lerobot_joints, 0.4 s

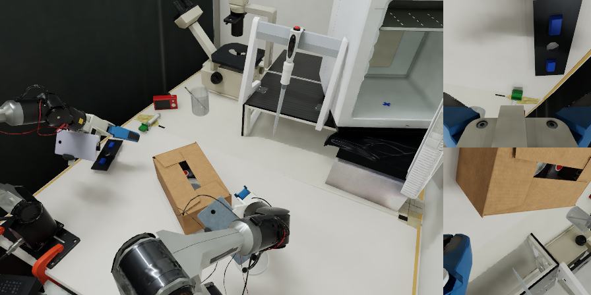R joints -24 62 -27 60 53 -83, 293 -204 117, 55 46 -70, 10 79 60, 0. L joints -12 69 -39 21 36 -79, 339 281 93, 53 2 -85, -18 98 -8, 81. Camera -208 -416 820, 63 35 -69, 48 -88 -1
{"right_j1.pos": -23.9, "right_j2.pos": 61.7, "right_j3.pos": -27.0, "right_j4.pos": 60.4, "right_j5.pos": 53.0, "right_j6.pos": -83.4, "right_grip.pos": 0, "left_j1.pos": -12.4, "left_j2.pos": 69.4, "left_j3.pos": -39.4, "left_j4.pos": 20.6, "left_j5.pos": 35.9, "left_j6.pos": -79.0, "left_grip.pos": 57}

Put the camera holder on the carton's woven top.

{"right_j1.pos": -23.9, "right_j2.pos": 61.7, "right_j3.pos": -27.0, "right_j4.pos": 60.4, "right_j5.pos": 53.0, "right_j6.pos": -83.4, "right_grip.pos": 0, "left_j1.pos": -16.2, "left_j2.pos": 63.0, "left_j3.pos": -29.3, "left_j4.pos": 31.4, "left_j5.pos": 37.0, "left_j6.pos": -95.0, "left_grip.pos": 57}
